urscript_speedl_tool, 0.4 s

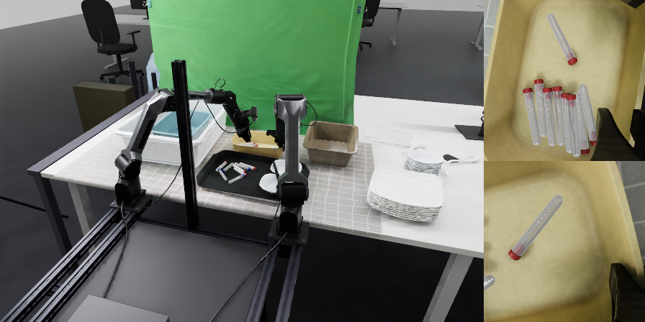R 182 717 1356, 10 94 32, 89 6 -45, 8. L 28 674 1369, 42 90 14, -6 18 -98, 20. Camera 774, 0 50 87, 100 0 0

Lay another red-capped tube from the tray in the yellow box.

speedl(in_tool([0.000, 0.000, 0.000, 0.00, 0.00, 0.00]), a=5) # right
rq_move(250) # right
speedl(in_tool([0.020, 0.106, -0.004, -0.18, -0.14, 0.44]), a=5) # left
rq_move(202) # left
